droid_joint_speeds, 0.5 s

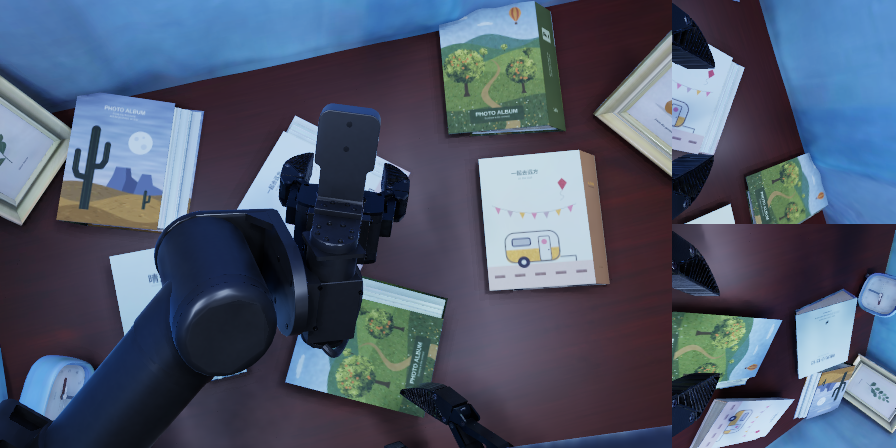R joints 32 -46 64 -122 27 26 -25, 81 -12 104, 62 51 -60, 79 -41 46, 70. L joints -15 25 -48 -121 75 54 67, 360 -15 187, 57 -22 -79, -37 -93 0, 77. Camera 166 45 950, 18 -4 -98, -24 -97 0

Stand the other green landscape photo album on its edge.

[-0.22, 0.24, -0.02, 0.40, -0.08, -0.15, 0.08, 0.34, 0.00, 0.00, 0.00, 0.00, 0.00, 0.00, 0.00, 0.26]
